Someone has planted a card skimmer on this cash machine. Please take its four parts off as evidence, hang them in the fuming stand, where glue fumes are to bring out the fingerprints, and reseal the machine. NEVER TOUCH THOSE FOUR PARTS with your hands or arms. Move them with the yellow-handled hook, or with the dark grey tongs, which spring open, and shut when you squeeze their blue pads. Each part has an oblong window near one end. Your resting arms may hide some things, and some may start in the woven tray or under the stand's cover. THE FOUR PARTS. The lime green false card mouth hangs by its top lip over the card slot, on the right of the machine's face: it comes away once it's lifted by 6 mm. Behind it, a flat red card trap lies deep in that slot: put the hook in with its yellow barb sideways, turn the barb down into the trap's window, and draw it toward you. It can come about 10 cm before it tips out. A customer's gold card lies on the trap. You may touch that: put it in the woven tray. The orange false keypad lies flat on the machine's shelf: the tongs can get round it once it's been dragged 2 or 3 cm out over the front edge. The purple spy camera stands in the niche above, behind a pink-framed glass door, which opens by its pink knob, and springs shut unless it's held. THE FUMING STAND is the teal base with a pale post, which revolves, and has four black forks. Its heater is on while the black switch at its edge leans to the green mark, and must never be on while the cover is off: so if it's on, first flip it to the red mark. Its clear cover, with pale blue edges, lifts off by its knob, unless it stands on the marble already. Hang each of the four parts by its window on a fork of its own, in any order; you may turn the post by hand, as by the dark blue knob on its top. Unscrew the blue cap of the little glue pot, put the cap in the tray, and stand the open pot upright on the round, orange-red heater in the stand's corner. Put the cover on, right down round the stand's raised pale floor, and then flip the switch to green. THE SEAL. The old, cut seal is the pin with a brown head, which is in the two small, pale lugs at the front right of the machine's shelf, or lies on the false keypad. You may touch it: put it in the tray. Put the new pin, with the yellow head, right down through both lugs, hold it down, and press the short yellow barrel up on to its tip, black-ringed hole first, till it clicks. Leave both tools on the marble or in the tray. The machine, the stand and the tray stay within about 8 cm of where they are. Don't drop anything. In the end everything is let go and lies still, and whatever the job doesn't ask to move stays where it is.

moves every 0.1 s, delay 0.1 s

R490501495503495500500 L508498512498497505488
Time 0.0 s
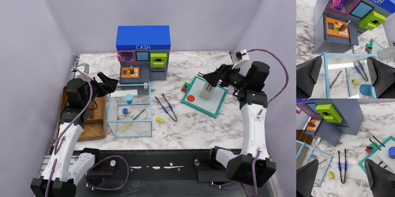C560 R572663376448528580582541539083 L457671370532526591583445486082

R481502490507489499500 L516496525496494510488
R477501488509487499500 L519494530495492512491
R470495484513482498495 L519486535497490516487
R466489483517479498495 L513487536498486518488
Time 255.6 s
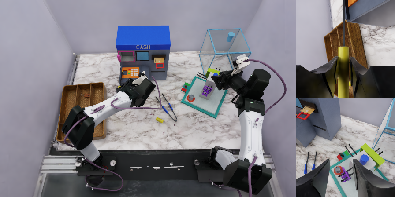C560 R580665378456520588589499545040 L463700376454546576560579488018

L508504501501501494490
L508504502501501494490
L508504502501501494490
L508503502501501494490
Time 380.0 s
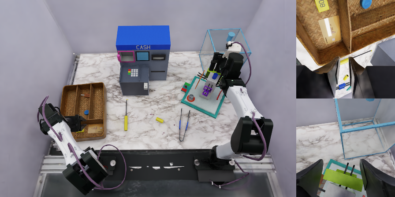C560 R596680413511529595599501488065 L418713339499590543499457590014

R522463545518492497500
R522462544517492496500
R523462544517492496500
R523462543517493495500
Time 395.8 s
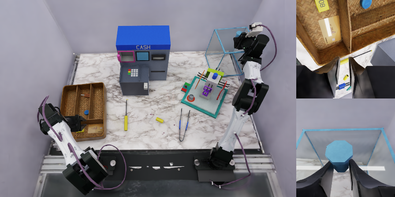C560 R633683459491507599600501509026 L418713339499590543499457590014

R490425488510500498490
R490429490513499495490
R488417486518499494490
R491421490520499492490
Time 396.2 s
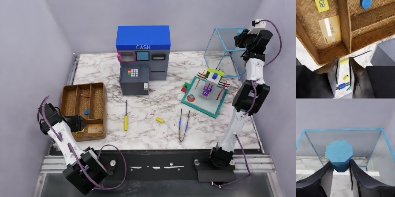C560 R631679456492513599599508507026 L418713339499590543499457590014

R489413486523499492490
R491423488521499491490
R489418483523499492490
R487415478525499492490
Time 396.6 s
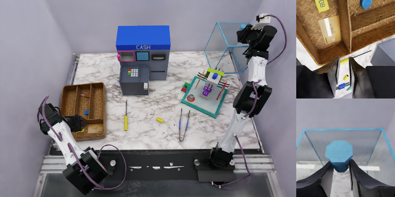C560 R630666454492508599599507508026 L418713339499590543499457590014

R489428482523499492490
R489422479525499492490
R489416477527500492490
R491429482525500492490
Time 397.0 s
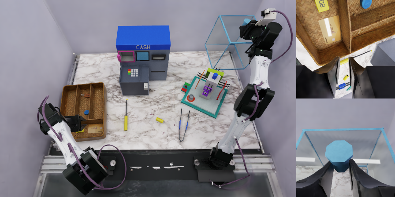C560 R627654449492500600599508508026 L418713339499590543499457590014

R490423477526500492490
R490416474529499492490
R491427479526499492490
R491421474528500492490
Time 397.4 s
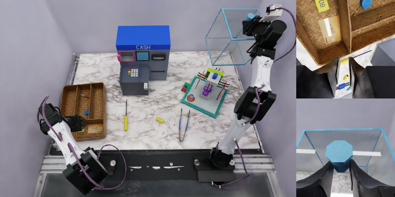C560 R625643444492492599599508509026 L418713339499590543499457590014

R489417470529500492490
R492428474527500492490
R489426468526502492490
R486424463526504492490
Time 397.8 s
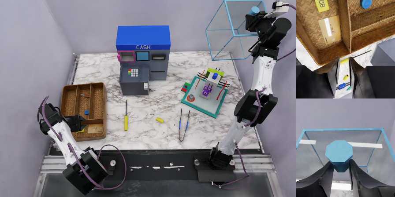C560 R622631440491482598599508511026 L418713339499590543499457590014

R481427456523508492490
R487436463522508493490
R485437460520511493490
R484445460517514493490
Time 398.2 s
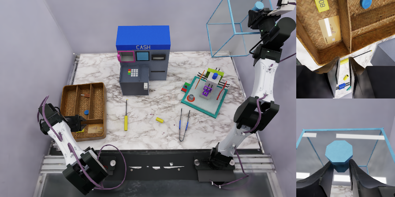C560 R617619430492475596599506510026 L418713339499590543499457590014

R485457460513518494490
R488466465510518494490
R490468466508519495490
R493470466508520495490
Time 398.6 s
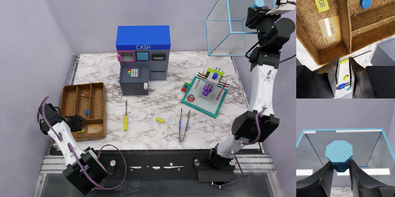C560 R609609418500472596600505502026 L418713339499590543499457590014

R498475471507520495490
R496478470505520495490
R494477469504521496490
R497480477505519496490
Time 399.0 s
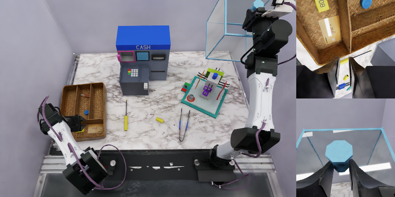C560 R603605408512475596599504489026 L418713339499590543499457590014

R494484477502519497490
R493486478500520498490
R491496481496523500490
R488501483493523502490
